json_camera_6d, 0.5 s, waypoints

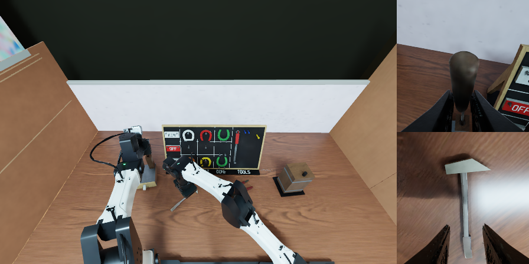R -60 302 815, 3 69 72, 65 54 -54, 34. L -269 43 765, -17 -35 92, 98 -16 12, 15. Camera 849, -2 -70 -72
{"right": {"position": [-0.060, 0.302, 0.815], "rotation": [0.762, -0.481, 0.433, 0.647, 0.540, -0.538], "gripper": 0.034}, "left": {"position": [-0.269, 0.043, 0.765], "rotation": [-0.105, -0.922, -0.374, 0.980, -0.159, 0.117], "gripper": 0.015}}

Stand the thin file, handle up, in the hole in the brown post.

{"right": {"position": [-0.060, 0.302, 0.815], "rotation": [0.762, -0.482, 0.433, 0.647, 0.540, -0.538], "gripper": 0.034}, "left": {"position": [-0.268, 0.065, 0.792], "rotation": [-0.115, -0.937, -0.329, 0.981, -0.159, 0.111], "gripper": 0.000}}
